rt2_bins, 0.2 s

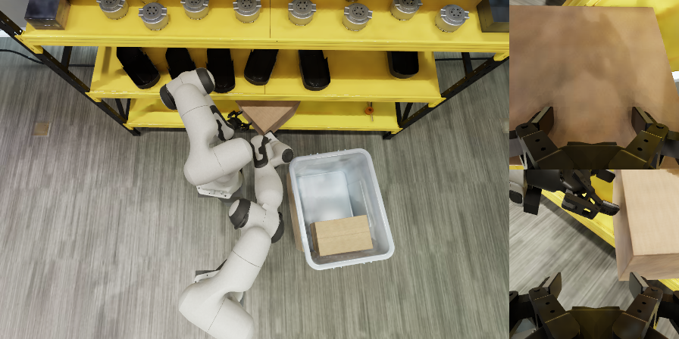R 176 510 219, -34 50 -80, 79 62 5, 75. L 86 689 163, 71 58 -40, -64 77 0, 85. Camera 125 4 1648, 0 23 -97, 100 -2 0

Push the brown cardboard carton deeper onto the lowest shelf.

0 132 122 139 128 128 128 28 141 137 129 130 125 129 1
